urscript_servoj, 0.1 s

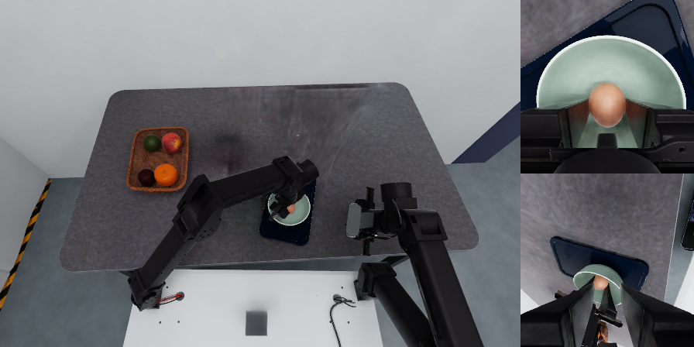R joints -1 40 42 -67 -18 -79, 164 -256 153, 39 31 -87, -92 19 -35, 29. L joints -56 135 113 -61 0 -105, 258 -104 39, 5 -10 -99, -74 67 -11, 41. Camera -113 14 874, 52 -3 -85, -4 -100 1
servoj([-0.0238, 0.6975, 0.7412, -1.1631, -0.3122, -1.3729]) # right
rq_move(172) # right
servoj([-0.9806, 2.3521, 1.9725, -1.0612, -0.0035, -1.8391]) # left
rq_move(136) # left

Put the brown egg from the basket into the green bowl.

rq_move(169) # right
servoj([-0.9806, 2.3521, 1.9726, -1.0612, -0.0037, -1.8378]) # left
rq_move(148) # left
